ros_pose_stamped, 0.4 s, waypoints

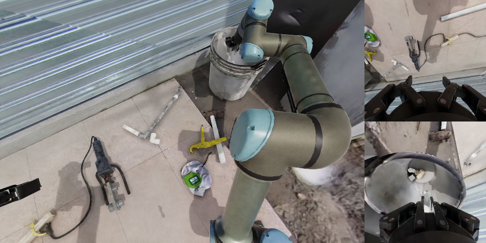R 798 -526 286, 44 -16 -88, 34 94 0, 19. L 370 337 413, 46 1 -89, 0 100 1, 88. Camera 162 -28 899, 46 -16 -87, -33 -95 0
right_pose: {position: {x: 0.7980, y: -0.5255, z: 0.2861}, orientation: {x: 0.166, y: 0.956, z: -0.042, w: 0.240}}
right_gripper: {position: 0.0191}
left_pose: {position: {x: 0.3704, y: 0.3365, z: 0.4130}, orientation: {x: 0.000, y: 0.971, z: 0.004, w: 0.239}}
left_gripper: {position: 0.0876}

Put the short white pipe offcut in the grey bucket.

right_pose: {position: {x: 0.7961, y: -0.5188, z: 0.3057}, orientation: {x: 0.162, y: 0.956, z: -0.038, w: 0.240}}
right_gripper: {position: 0.0555}
